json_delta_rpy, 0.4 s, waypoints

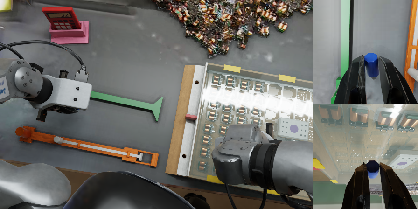R 257 -164 56, 23 -50 -84, 91 42 0, 15. L 156 239 61, 13 -34 -93, -95 -32 -1, 15. Camera 100 17 724, 20 11 -97, 47 -88 0

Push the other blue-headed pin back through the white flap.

{"right": {"position": {"x": -1.7, "y": -1.3, "z": 6.9}, "rotation": {"roll": 0.0, "pitch": 1.0, "yaw": -0.3}, "grip": 0.04}, "left": {"position": {"x": 12.2, "y": -6.9, "z": 2.7}, "rotation": {"roll": -12.7, "pitch": -3.3, "yaw": 1.7}, "grip": 0.00}}
